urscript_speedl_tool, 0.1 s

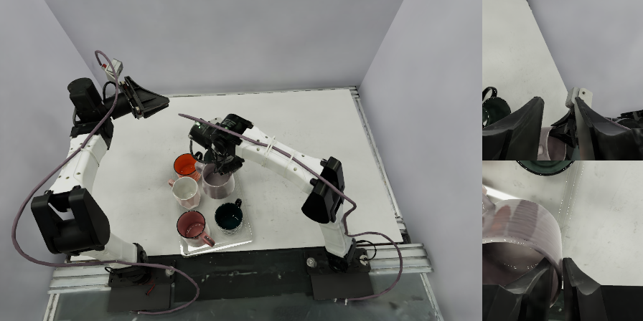R -46 730 397, -7 93 36, 90 -10 43, 7. L -231 574 537, 82 7 58, 33 -87 -36, 31. Camera 919, -1 86 51, 100 1 0

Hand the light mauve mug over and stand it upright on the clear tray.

speedl(in_tool([0.000, 0.001, -0.004, 0.00, 0.00, 0.00]), a=5) # right
rq_move(255) # right
speedl(in_tool([0.002, 0.004, -0.003, 0.00, 0.00, 0.00]), a=5) # left
rq_move(158) # left
